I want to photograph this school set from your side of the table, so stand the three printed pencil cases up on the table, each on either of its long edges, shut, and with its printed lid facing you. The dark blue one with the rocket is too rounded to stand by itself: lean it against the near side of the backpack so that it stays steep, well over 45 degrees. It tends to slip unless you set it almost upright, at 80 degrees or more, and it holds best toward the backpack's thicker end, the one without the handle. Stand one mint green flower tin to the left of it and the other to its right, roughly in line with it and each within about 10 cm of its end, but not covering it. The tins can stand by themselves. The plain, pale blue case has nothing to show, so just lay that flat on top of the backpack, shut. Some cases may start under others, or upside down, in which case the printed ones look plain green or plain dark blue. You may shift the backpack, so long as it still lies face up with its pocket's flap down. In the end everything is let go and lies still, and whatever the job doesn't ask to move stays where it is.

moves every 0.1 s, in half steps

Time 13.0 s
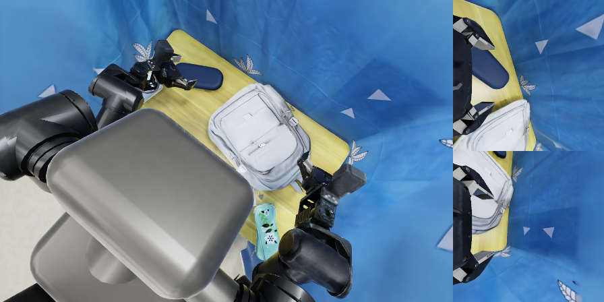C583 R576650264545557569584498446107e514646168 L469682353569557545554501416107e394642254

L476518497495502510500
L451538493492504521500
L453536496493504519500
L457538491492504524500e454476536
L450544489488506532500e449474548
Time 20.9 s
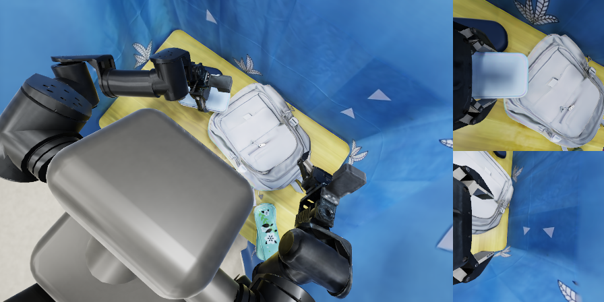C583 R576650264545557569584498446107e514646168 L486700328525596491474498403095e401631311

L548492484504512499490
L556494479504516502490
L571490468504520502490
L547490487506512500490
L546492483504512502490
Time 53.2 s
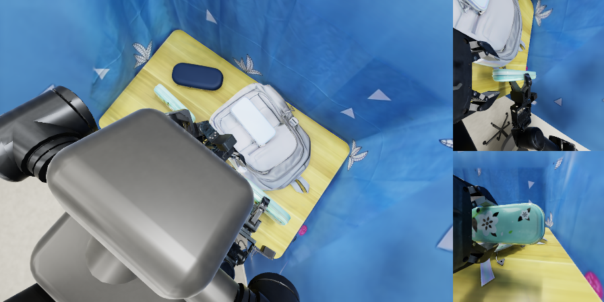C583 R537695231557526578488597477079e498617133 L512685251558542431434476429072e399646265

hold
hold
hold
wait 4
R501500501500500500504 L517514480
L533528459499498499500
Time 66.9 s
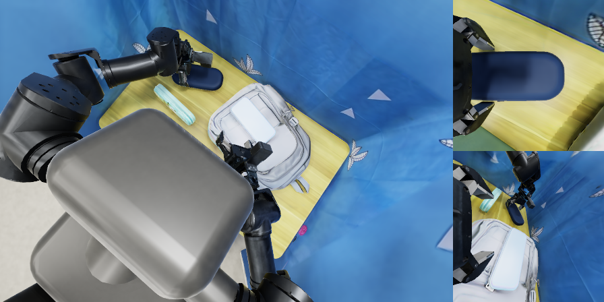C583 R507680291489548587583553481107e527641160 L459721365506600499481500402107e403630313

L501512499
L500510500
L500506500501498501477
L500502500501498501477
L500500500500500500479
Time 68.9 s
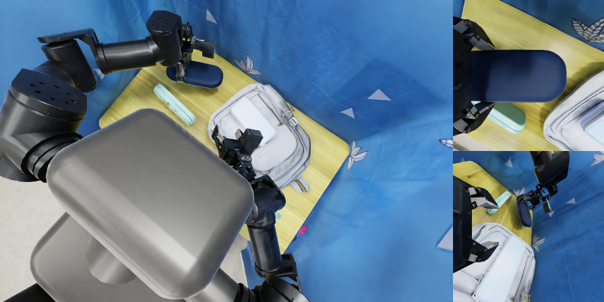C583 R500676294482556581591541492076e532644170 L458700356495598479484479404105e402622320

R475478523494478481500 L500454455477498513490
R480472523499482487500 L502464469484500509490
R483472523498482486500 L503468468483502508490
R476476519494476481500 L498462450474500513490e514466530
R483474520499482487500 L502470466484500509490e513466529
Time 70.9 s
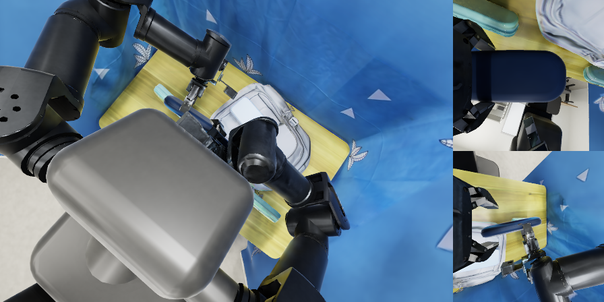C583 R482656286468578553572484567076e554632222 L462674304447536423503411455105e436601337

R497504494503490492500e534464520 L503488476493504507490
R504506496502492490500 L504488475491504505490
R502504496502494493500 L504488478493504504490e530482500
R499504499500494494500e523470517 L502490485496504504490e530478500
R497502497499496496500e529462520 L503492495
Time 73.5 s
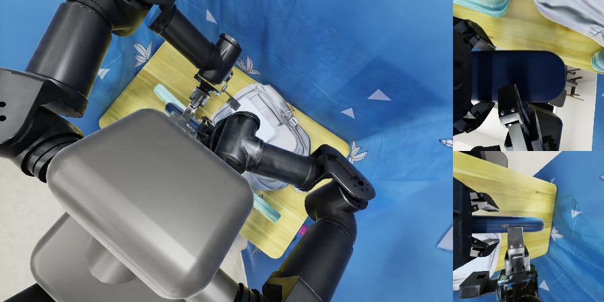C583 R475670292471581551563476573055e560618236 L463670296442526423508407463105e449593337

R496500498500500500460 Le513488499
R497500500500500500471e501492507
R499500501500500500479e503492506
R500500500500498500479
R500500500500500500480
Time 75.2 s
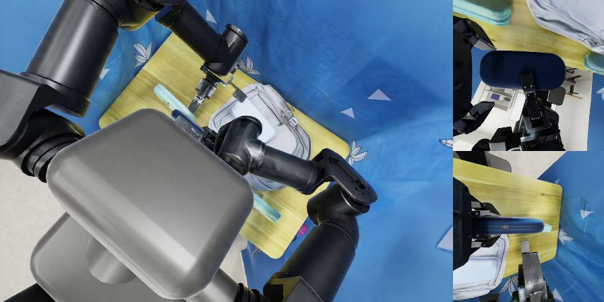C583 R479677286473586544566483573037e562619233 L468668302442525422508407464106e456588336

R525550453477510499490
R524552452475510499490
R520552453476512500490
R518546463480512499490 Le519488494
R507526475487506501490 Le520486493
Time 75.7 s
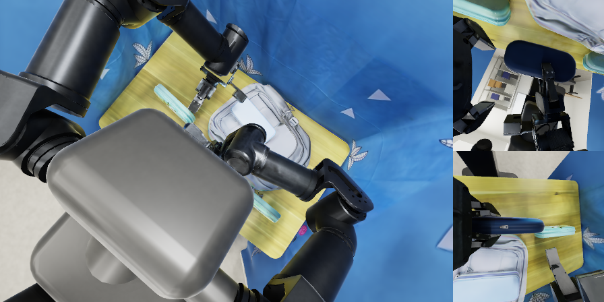C583 R484688276477593530573496568037e562622227 L468668302442525422508407464106e457587335

R506524489490504501490 L498500507
R506528492490506501490
R507530493492506500490
R503524495492504500490
R502518496494504500490
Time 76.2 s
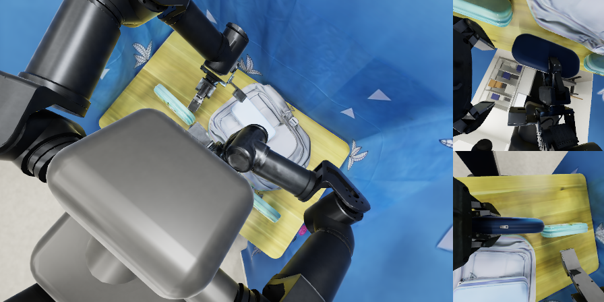C583 R486694275479595524576500565037e561624227 L468668303442526423508407463106e458586335

R500514494496502501490 Le516490494
R500514494496502501490 Le516490494
R502514496494504500490
R502514496494504500490
R499512496
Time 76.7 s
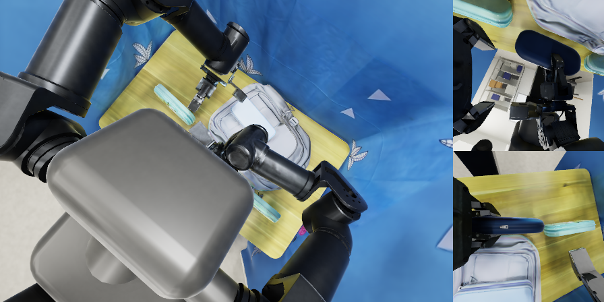C583 R487697274480596521578502563037e561625227 L468668303442526423507407463106e460585334

R499508496
R499502496
R497500497
hold
R497500497
R497500497
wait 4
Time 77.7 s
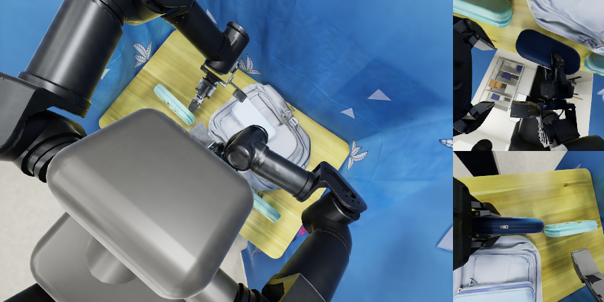C583 R487698274480596521578503563037e561625226 L468668303442526423507407463106e460584334

hold
hold
R505510503499500501504
R511522506
R521528511
R519524510499498499500
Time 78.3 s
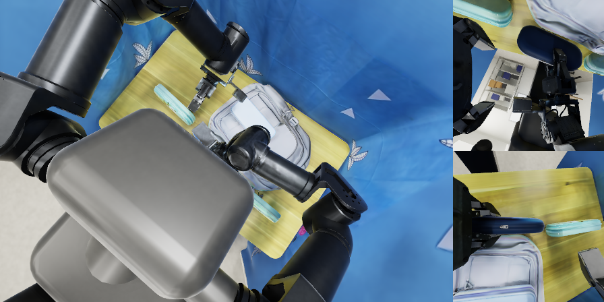C583 R488702275478596519577505564038e561625226 L468668303442526423507407463106e460584334

R515516508
R514508509
R511506509
R511508509
R508512506
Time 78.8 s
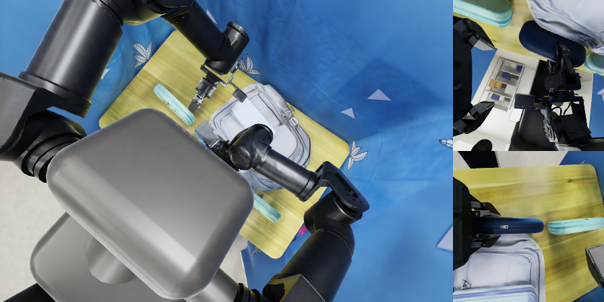C583 R490704276478596519577505564038e561624227 L468668303442526423507407463106e460584334

R505512503
R503512500
R501510501
R500510500
R499506501501500499535
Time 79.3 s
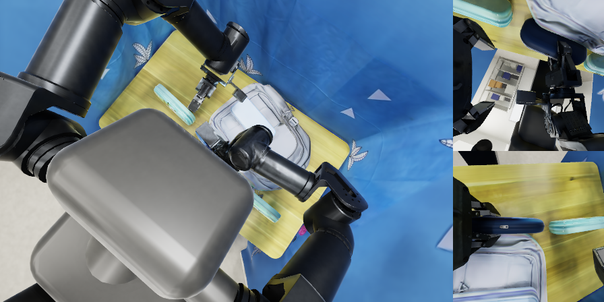C583 R490706276478596519577505564038e561624226 L468668303442526423507407463106e460584334

R501504501500500500535
R501502501500500500525
R504502502501500499507
R505502503
R504502502
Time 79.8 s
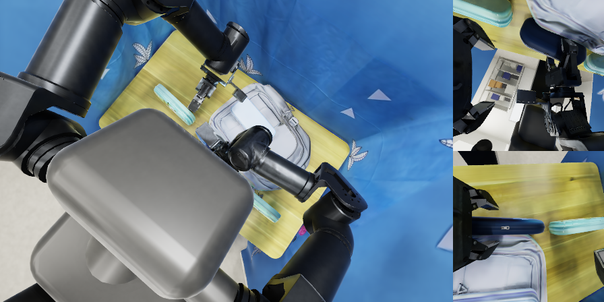C583 R490707276478596519577504564072e561624226 L468668303442526423507407463106e460584334

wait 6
R503486497
R506470495
R509448492
R513434488
R513420491500500500535
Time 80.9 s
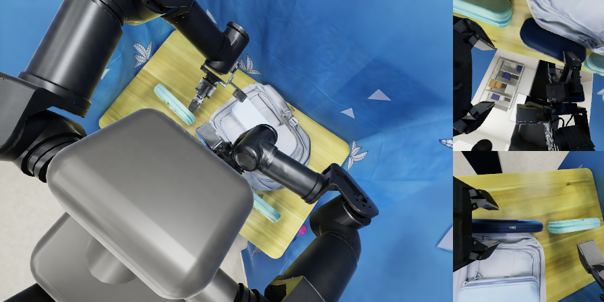C583 R492696273479596519577505564077e565622225 L468668303442526423507407463106e460584334

R510410493500500500535
R505444503503500500524
R503482506503500500507
hold
hold
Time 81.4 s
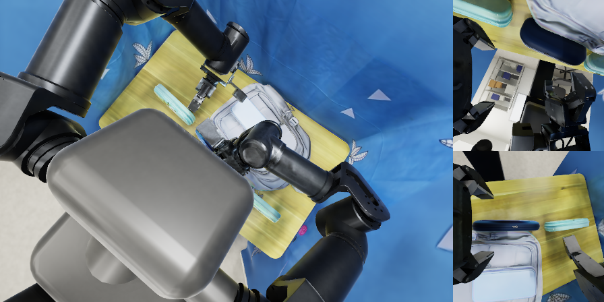C583 R494687273479596519577504563107e567619225 L468668303442526423507407463106e460584334

hold
hold
hold
hold
hold
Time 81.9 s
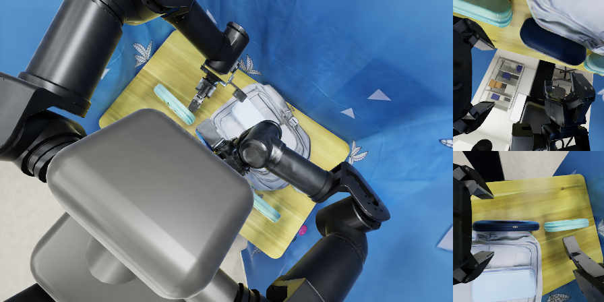C583 R493687273479596519577504563107e567619225 L468668303442526423507407463106e460584334

hold
hold
hold
hold
hold
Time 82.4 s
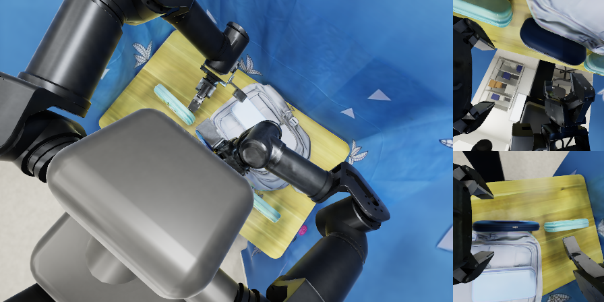C583 R493687273479596519577504564107e567619225 L468668303442526423507407463106e460584334

done
